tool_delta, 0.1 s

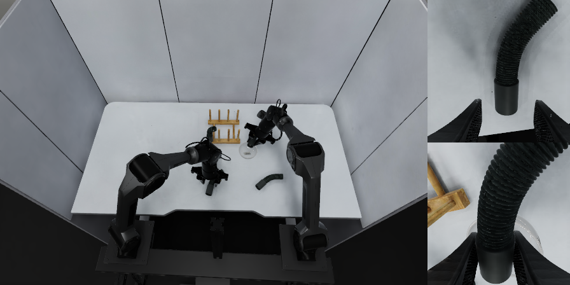R 155 1000 636, -38 93 3, 86 36 -37, 28. L -33 995 436, -1 100 -9, 97 -1 -24, 46. Camera 1059, -2 85 53, 100 2 0

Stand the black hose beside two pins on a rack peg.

R502498501501501501489 L495500502501498499499
